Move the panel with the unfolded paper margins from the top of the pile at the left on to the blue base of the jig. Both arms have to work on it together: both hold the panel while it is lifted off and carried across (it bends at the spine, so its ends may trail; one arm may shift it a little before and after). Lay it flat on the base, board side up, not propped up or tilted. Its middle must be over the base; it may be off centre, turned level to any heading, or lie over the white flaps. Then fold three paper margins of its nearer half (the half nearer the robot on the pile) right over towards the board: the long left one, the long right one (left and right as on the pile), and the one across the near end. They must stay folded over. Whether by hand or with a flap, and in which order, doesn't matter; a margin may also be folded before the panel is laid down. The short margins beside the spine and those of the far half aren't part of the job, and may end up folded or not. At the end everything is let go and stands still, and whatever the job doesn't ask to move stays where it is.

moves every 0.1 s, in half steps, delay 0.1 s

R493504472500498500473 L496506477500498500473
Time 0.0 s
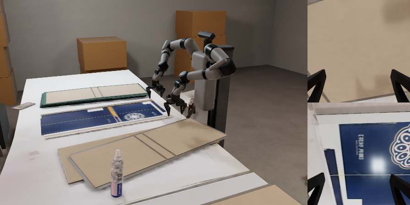C520 R499674754500600500406500466089e529586822 L530673667501600500594499534090e599586635

R488510440500496500473 L490514456500494500473
R486512421498494499485 L489520436500492500485
R494506447 L498516459501494498500
R492506450e469510457 L498514463501494498500e499490504
R486510444503498499500e465514445 L492516457501494498500e497490503
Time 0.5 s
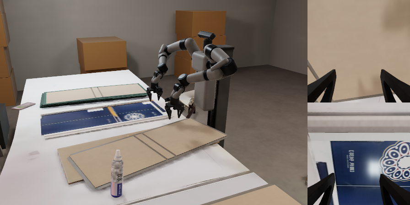C520 R496676741500600499407500464061e522593814 L528676658500600500593500537061e600585634

R483510424500494500500 L485516437498492499500
R496506445498494499500 L486506467
R494508453 L489510471502496501500
R486510444503498499500 L491518461
R484510422500494500500 L489522443503492499500
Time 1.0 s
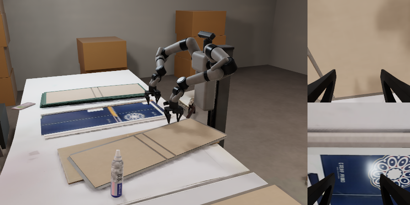C520 R493678729500600500407500463061e515597803 L525679648500600499591500541061e600584634

R494504445498494499500 L494512464
R492502450 L494514468503496499500
R486508444501498498500 L490518462503496499500
R483510424500494500500 L491520443501492498500
R496504445500494500500 L496514471
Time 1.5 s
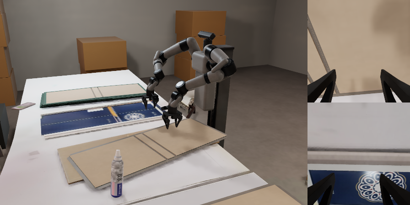C520 R489681714500600500408500461061e511602790 L523682635499600499589501545061e599586634

R496502447 L492514474503496499500
R488506440501496498500 L488518462
R483508424498494499500 L487522447503494499500
R496502445498494499500 L496516469
R498506448 L493516472503496499500
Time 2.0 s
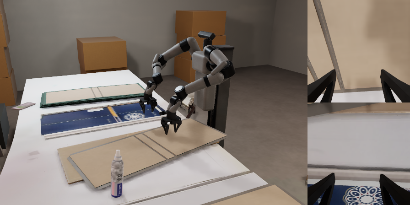C520 R486683700499600500409499458061e509605776 L521686624500600499587501549061e597589633

R490510439501496498500 L488516464502496501500
R487512425501494498500 L488520445500494500500
R501504445499492497500 L494516468
R500506447499494497500 L493516472503496499500
R489512441 L488518464503496499500
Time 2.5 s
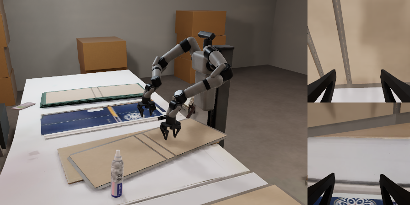C520 R482684686499600500410499456061e510607762 L519689614499600499585501552061e594593633

R492512429501496498500 L488520451501494498500
R506506443499494497500 L494516470
R504504455499494497500 L492516482503498499500
R498506463 L492514480
R497508467 L496512477502496501500
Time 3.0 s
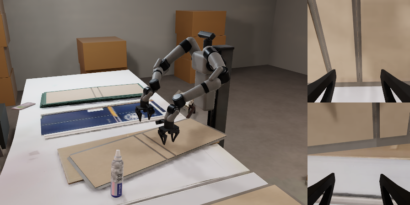C520 R479686674499600500411499454061e513609749 L516692605499600499583501555061e591597633

R503506469 L495510483
R506502470 L496510488
R504504478501496498500 L497508490
R502504484 L498508493
R503504486 L498508495501498498500
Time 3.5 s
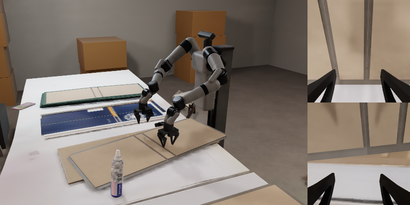C520 R478688668499600500412499453061e516609742 L515693600499600499583501556061e589600633

R504502489 L497506497
R504502489 L497506497
R504502489 L498506493
R503502491 L500506494
R505502493 L500504500
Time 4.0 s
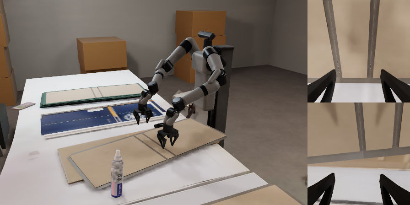C520 R477688665499600500412499453061e518608738 L514694598499600499582501557061e588601634

R505502498 L499504502
R504502499 L499504502
R504502499 L501504503
R504502499 L501504504
R504502499 L501502503
R504502499
R504502499 L501504503
L501502503
hold
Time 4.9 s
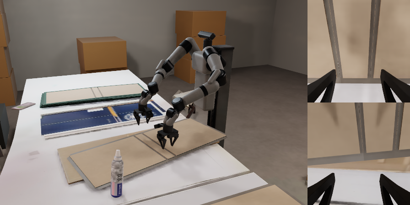C520 R478688665499600500412500453061e519608737 L514694598499600499582501557061e587602634

L501504503
L501504503
L501502503
L498532495
L493556489503498499500
L498560495
L497544509
L495526507
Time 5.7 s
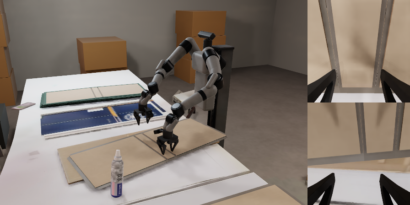C520 R478688665500600500412500452061e519608737 L514702596501600500582500558061e584607635

L497516501
L497512501
L499512504
L499508504
L499506504502500501474
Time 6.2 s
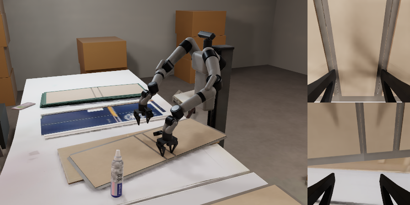C520 R478688665500600500412500452061e519608737 L514705596500600500582500558062e582609636

L499506504502500501474
L499506502502500501486
L499506504500500500487
L501506504500500500487
L499502504
L500496500
R503506499 L497498508500504500490
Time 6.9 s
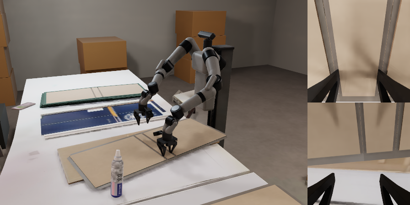C520 R478688665500600500412500452061e519608737 L513705596500600500582500558050e582610636

R508512496500502500500 L495502515502510501490
R508516495 L493504519502512501490
R508516495497504501500 L492504523502514501490
R506514496 L493504521500514500490
R506514496499504502500 L493504519500512500490
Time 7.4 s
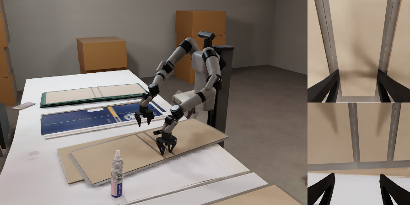C520 R480691664500600500411500454061e520610736 L512705598500600500585500552050e583609636

R506510496 L494504517500510500490
R505508493499504502500 L494504517503510499490
R501508496 L494504517503510499490
R503510497 L494506517503510499490
R501506496499504502500 L494506517502508501490
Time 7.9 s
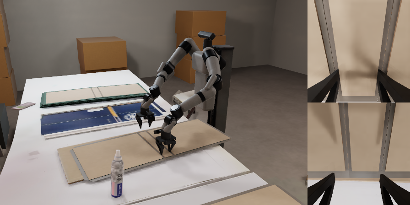C520 R481694663500600500411500455061e521611735 L512705600499600499588501547051e583609636

L496506516502506501490
L497506514
L498504512
L498504510
L498504510
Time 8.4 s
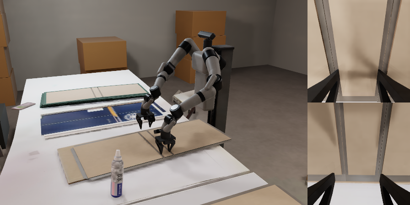C520 R482694663500600500410500456061e521612734 L511705601499600499589501545050e583609636

L498504510
L498504510
L498504510
L498504510
L499504508
L500504506
L500504506
L501504504
L501502504
L501502504
L501504504
L501504503
L501504503
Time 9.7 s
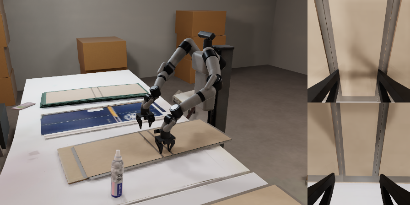C520 R481694663499600500410499457061e522612734 L511705601499600499590501544050e583609636

L501502503
L501502503
L501504503
L501502503
hold
R499518504 L501502503
R496532505
R499536504501498498500
R502528501 L501502503
R504518495
R504514495
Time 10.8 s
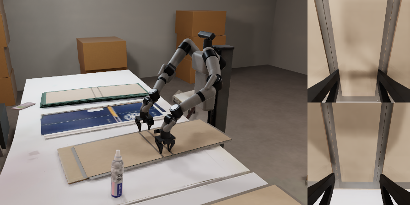C520 R480701664499600500410500457061e523613732 L511705601499600499590501544050e583609636

R503514499
R503512497
R503512497
R503510497
R503510497
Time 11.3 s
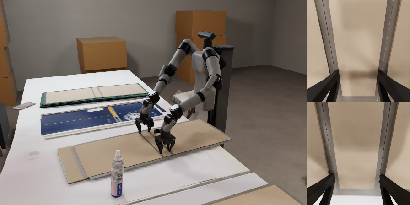C520 R480704664499600500410500457061e525614730 L511705601499600499590501544050e583609636

R503508497
R503506497e500514506
R505506498499496497475e497514508
R507506498499498497474
R502506501498498499486
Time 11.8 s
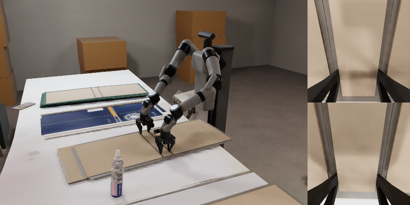C520 R480704664500600501410500457051e525615730 L511705601499600499590501544050e583609636

R500504500498498499487
R501504498498500499487
R501504498500500500487
R501502496
R503504499
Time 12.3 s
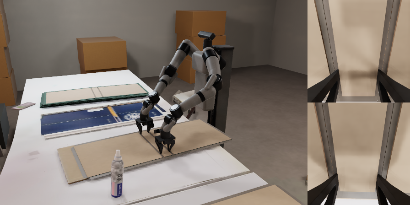C520 R480705664500600501410500456050e525615730 L511705601499600499590501544050e583609636

R503504499
R501504498
R501504496
R503504499
R502504501e497506508
R503502497
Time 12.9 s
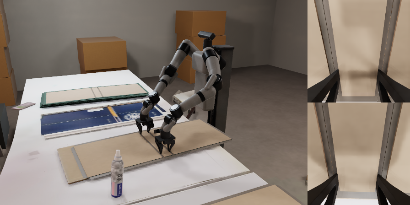C520 R480705664500600501410500456050e525615729 L511705601499600499590501544050e583609636

R503504499
R503504499
R504506499
R503504499
R503504499
R504496499 L499494502
R503486499 L499486502
R501460498 L497460501
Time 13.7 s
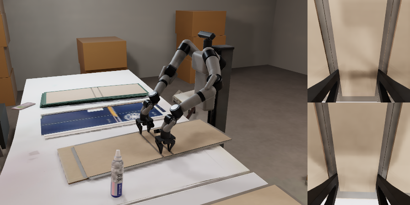C520 R480704664500600501410500457050e524615731 L511704601499600499590501544050e584608635

R499436496 L496434499
R492400493 L493398491
R491378490 L491376488
R490372492 L493370491
R492372493 L494372494
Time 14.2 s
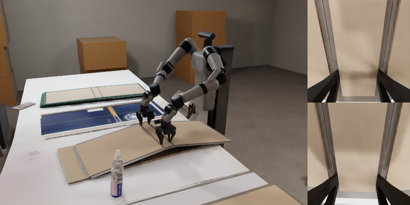C520 R481687665501600502410501457050e519610738 L511687602500600500590500544050e588598634

R495422496 L496418494
R495466496 L495464496
R501492498 L498492499
R503496499 L501494498
R501494496 L500494500
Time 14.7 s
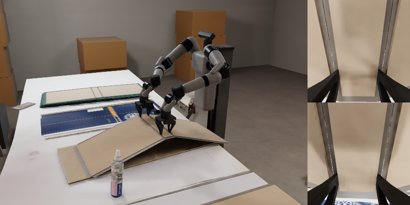C520 R480675664500600501410500456050e516603740 L511674602499600500590501544050e591591633

R501494496 L498492499
R501494496 L499492497
R501494498 L499492497
R501494498 L499494497
R501494498 L499492497
R501494496 L499492497
R501494496 L498492499
R501494496 L499492497
R501448498 L499446497
R501402498 L499400497
R494370494 L495368496
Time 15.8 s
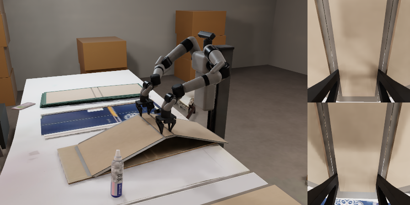C520 R481671665502600502410502457050e516601741 L512671603500600501590499544050e592589633

R491366490496498505490 L493362491
R492372497e507408505 L492366497
R492374499e514402503 L494368500
R480376520 L484374522
R475384540 L474382542
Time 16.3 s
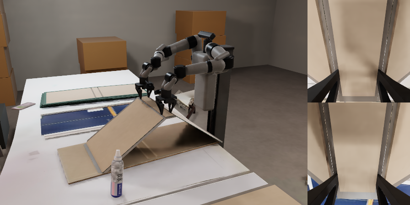C520 R481641666502600501410502457050e516582744 L511642603500600500590500544050e596577635

R471422557 L467416561499502502490
R469452561499500504490e499450557 L466446564
R468472565e503454556 L467464567e482474515
R475476544 L477472545e486474514
R472478541497500508490 L469466544496502505490
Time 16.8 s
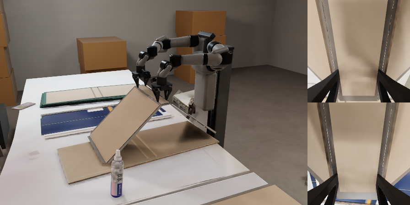C520 R476629680503600501410504457050e515571756 L506631618502600501590498543050e594572637

R466486554497500508490 L466472554496502505490
R465492568e504474555 L462478569
R472494547e509472535 L472480549
R473486545 L472476547e479480516
R470488553498500506490 L470474553e476474519
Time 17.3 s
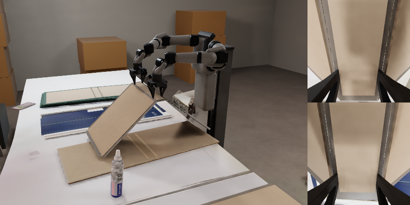C520 R470628693502600501409503458050e515566767 L500630630501600501590499543050e589571639

R465490568 L460474570
R472490547 L469474550
R475492546 L472476549
R471494556e515480535 L469478555499502504490
R466494571499502504490e517480542 L461478571e463480527
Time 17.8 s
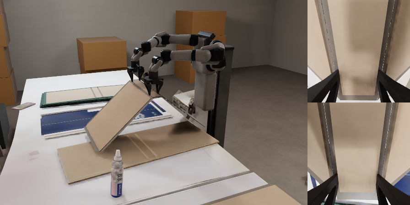C520 R465627707502600500409502458050e516565777 L494630643501600500591499542050e582569642

R474490548 L471476551e474476525
R473488545 L470470549498500506490
R469490557 L466472560
R463492572 L460476575
R473494550 L470478553
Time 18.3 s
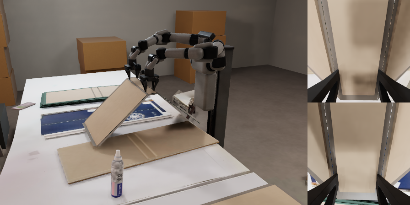C520 R459627721501600500409501458050e519562786 L488629658501600500591499541050e574567647

R476496549 L472478549e472480530
R473496558 L468478559499502504490e468478535
R468494571e515490529 L463476574
R475494551501500503490e514488516 L470476553
R474490548 L470476549
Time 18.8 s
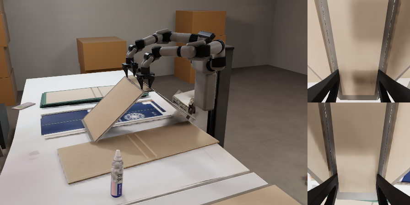C520 R454627736502600500409502459050e521562794 L482630672502600500591498541051e565566654

R471492557 L464474557
R468494571501502504490 L460476575
R477496551 L470476553e473482539
R476494549 L471476551e476480542
R473496558 L467472561501500504490
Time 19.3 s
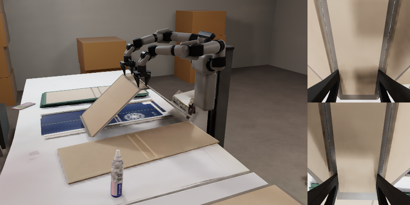C520 R448627749501600501408501460050e523562799 L476630685501600499592499540050e557566661

R468496571 L464474576
R477494551 L471474556
R478494549 L470474553
R472494560 L466476560
R470496572499500502490 L462476576
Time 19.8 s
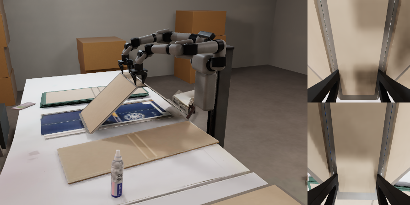C520 R443627762501600500408501460050e524563802 L470630698501600499592499539050e549567671

R480496550 L474476554501502504490e483486553
R481506546e499502497 L476486549e485490552
R475514552e493508495 L467492556
R470518566499502502490 L463502572
R482516544 L474496548
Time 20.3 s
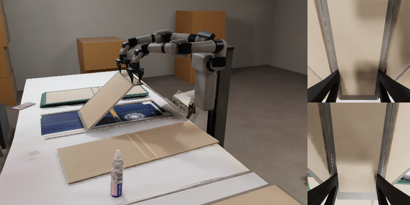C520 R437629777500600500408500461050e524565803 L464632713501600499592499539050e543568684

R488532532 L481514534
R486550527 L481532529
R483566536 L479546539
R491544524 L486526527
R496546511 L491530512
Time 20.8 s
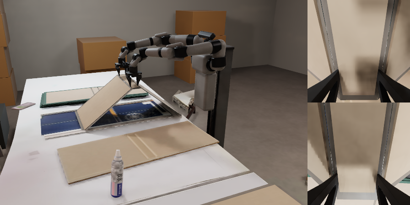C520 R434639786500600500408500462050e521570804 L460641721501600499593499538050e538575692

R496558501 L490542503
R497578501 L494560504
R502556501 L497538503
R500554500 L495536502500500500490
R496558501 L489542502
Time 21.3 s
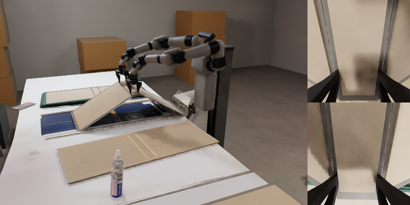C520 R434653787501600500408501462050e519576804 L460654722501600499593499538050e536583692

R498574499498500499490 L492560504
R503554499 L497538501
R499550497 L494536500
R492556497 L487544500
R494572498 L491560501499498504490
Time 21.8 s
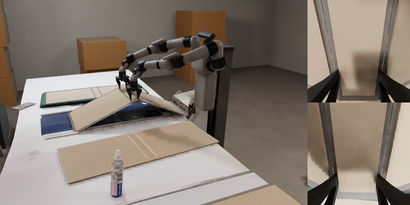C520 R433667787501600499408501462050e516582802 L460668722501600499593499538050e535590693

R501552498 L495538502
R501550498 L493536502
R494556498 L488544498
R497574497 L492562499
R501552498 L495540502
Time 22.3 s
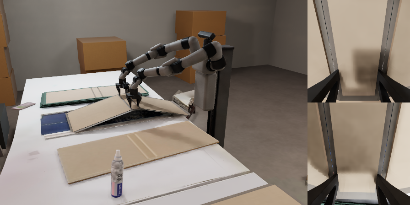C520 R433682787501600499408500462050e513591799 L460683722501600499593500538050e534598697

R502550501 L495538502499500502490
R494552498497500501490 L489542502
R499562497 L493550502
R504554499 L497542503
R501540498 L493530502
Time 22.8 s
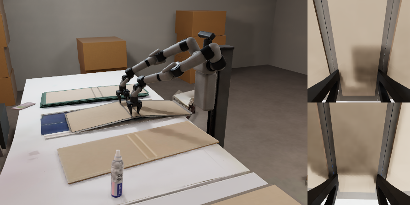C520 R433696787501600499408501462050e510600794 L460696722501600499593499538050e534605703

R499532497 L493524502
R501530498e498524495 L496520501
R503526499e500520500 L496516501e500526494
R504520501 L497512501e502528490
R503514499 L497510497
